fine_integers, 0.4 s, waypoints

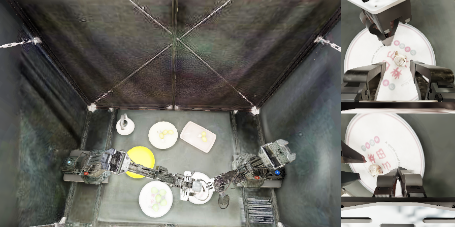R -104 -204 17, -16 36 -92, 35 -85 -40, 0. L -117 -137 50, -11 -62 -77, -99 16 1, 39. Camera -233 1 1252, 45 1 -89, 3 -100 0
-10426,-20391,1679,-26854,-5376,1226,0,-11746,-13683,5014,16593,-19357,5779,3872

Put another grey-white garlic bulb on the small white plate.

-10133,-21233,1093,-27145,-5314,1154,0,-3691,-9096,6540,21481,-15770,6595,3908
